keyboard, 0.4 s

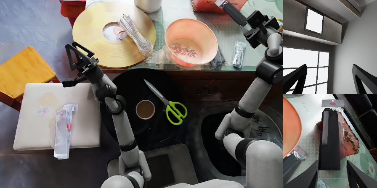R 464 500 514, -21 40 89, 57 -69 44, 42. L -171 517 367, -61 -53 59, -2 -73 -68, 68. Camera 719, 10 92 37, 99 -11 0

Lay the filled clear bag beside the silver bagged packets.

R> d25 f22 w11 k7 e10 j11 x13 L> x1
